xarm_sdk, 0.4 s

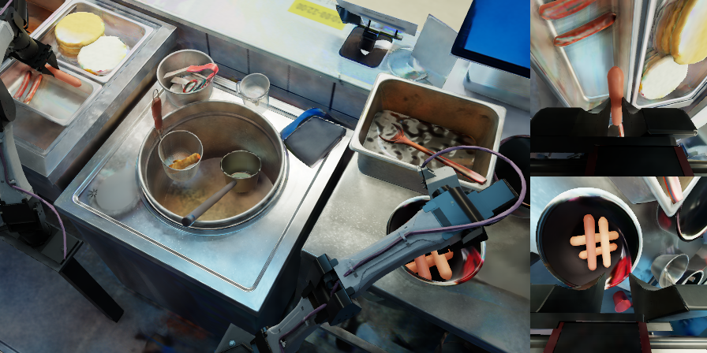R 358 -593 283, 49 -3 -87, 60 -72 36, 46. L 400 575 144, 24 15 -96, 97 -2 24, 19. Camera -178 -437 1218, 45 24 -86, 47 -88 0
right.set_servo_cartesian([357.7, -592.7, 283.0, 157.5, -19.6, 47.7])
right.set_gripper_position(446)
left.set_servo_cartesian([400.4, 575.3, 144.2, 165.7, -8.7, 91.1])
left.set_gripper_position(189)

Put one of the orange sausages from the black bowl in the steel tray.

right.set_servo_cartesian([355.8, -598.8, 265.3, 160.5, -19.4, 46.1])
right.set_gripper_position(454)
left.set_servo_cartesian([401.3, 580.5, 140.0, 166.1, -9.0, 91.9])
left.set_gripper_position(0)
